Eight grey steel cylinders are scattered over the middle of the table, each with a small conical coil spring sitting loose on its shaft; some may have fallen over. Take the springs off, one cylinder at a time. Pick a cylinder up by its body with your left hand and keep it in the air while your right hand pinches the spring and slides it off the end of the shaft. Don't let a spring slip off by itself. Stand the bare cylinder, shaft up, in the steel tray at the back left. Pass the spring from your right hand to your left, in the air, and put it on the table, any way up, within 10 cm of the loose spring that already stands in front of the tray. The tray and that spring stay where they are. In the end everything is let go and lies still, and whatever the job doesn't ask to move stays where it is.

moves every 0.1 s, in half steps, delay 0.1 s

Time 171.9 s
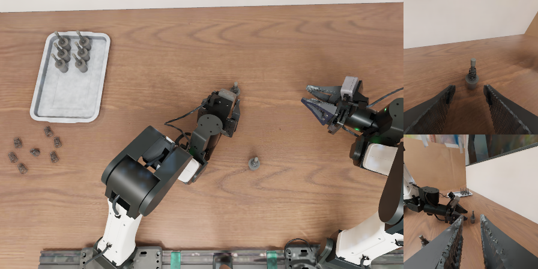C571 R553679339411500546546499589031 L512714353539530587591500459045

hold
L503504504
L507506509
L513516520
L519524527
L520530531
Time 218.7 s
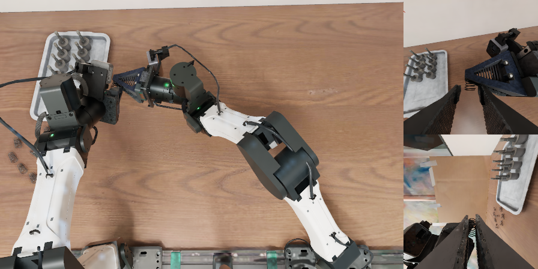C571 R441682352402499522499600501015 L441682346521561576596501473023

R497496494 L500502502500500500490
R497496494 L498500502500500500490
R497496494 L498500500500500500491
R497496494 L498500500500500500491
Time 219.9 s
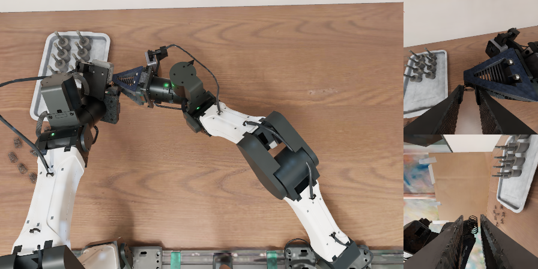C571 R440681350402498519498600502031 L440681345519561577597501475017

R576504492515506492500 L417544380488470498500
R617502487528510484500 L403556380486468498500
R643476489553512479500 L394568385484468498500
R654456496574514478500 L396572389484470498500
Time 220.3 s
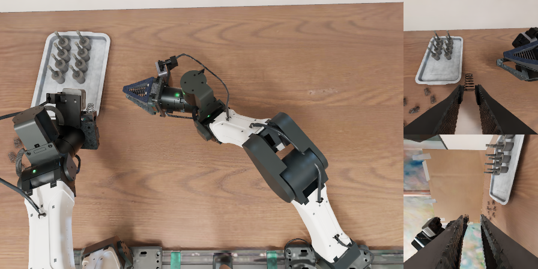C571 R449687345402504518505600505031 L424685329504564576600500495017

R642458495584514475500 L399576396484474498500
R631474489587512471500 L403578398484474498500
R621484488587512467500 L407586407486476498500
R619488488587512465500 L411600409484476496500
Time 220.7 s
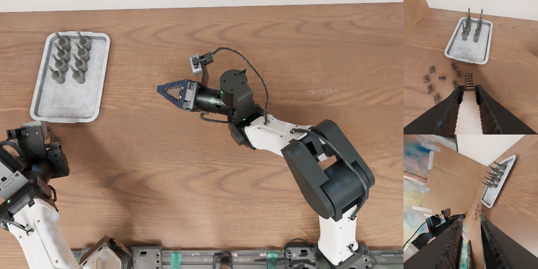C571 R470681344404508526518590539031 L402694313486569571598500519017

R614488489587512465500 L434614433486482496500
R612492489585514465500 L456620452489486494500
R609496488584514463500 L492614473489494490500
R607496488584514463500 L510604483489496489500
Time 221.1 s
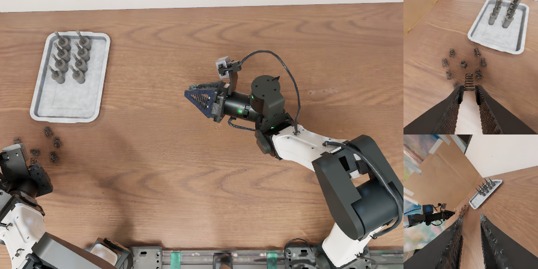C571 R487679342407511534533563570031 L386709304476572565595503532017

R600492489581512464500 L520584489491496493500
R596494489579512464500 L522574487491496493500
R582496489569512469500 L524560485491496491500
R572498487558510473500 L526548485493498489500
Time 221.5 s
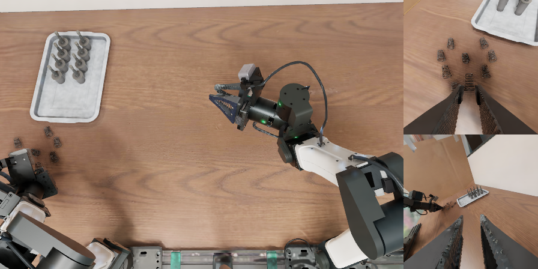C571 R501678340410510543544526586031 L384719305474573564594504534017

R554502491543508480500 L526534485493498491500
R543504492530508484500 L526528485495500491500
R529504494517506490500 L526526485495500493500
R525502495511506493500 L526526485495500493500
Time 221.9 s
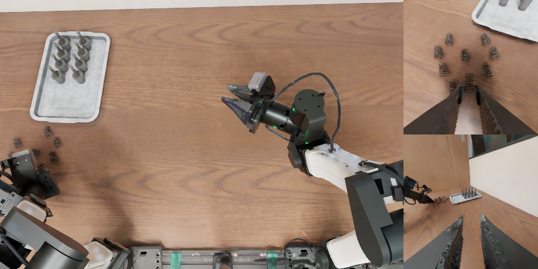C571 R507677339412508547547503588031 L384721305474573563594503535017

R521502497506506497500 L526524485495500491500
R521502497503506496500 L526524485495500491500
R521504497500506498500 L520518489495500493500
R521504497500508498500 L513512494
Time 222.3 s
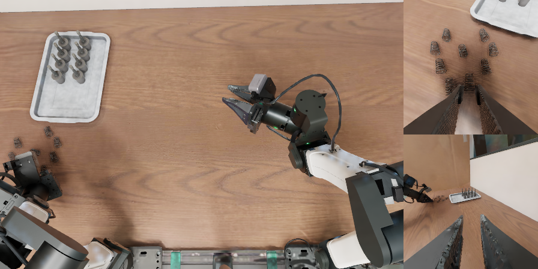C571 R508677339412508547547499588031 L386723303476574562594501535017

R516504498500506498500 L506506497
R510504501 L504506497
R506502503 L503504496
R504502501 L503504496
